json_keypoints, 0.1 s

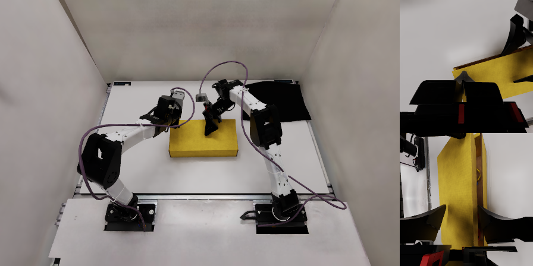R 373 -8 92, -30 75 -59, 87 -4 -50, 82. L 396 136 126, 75 -19 -64, -27 -96 -4, 0. Camera -209 2 946, 54 2 -84, 1 -100 -2
{"right": {"points": [409.0, -98.2, 162.3, 328.8, -5.9, 117.1, 417.1, -10.2, 66.4]}, "left": {"points": [306.3, 157.8, 202.4, 393.0, 126.0, 125.1, 398.4, 145.2, 125.9]}}

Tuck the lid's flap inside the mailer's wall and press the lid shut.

{"right": {"points": [414.8, -97.6, 163.6, 336.7, -4.9, 115.0, 428.4, -9.0, 68.6]}, "left": {"points": [296.1, 147.8, 199.5, 374.4, 104.4, 118.9, 382.0, 122.9, 118.8]}}
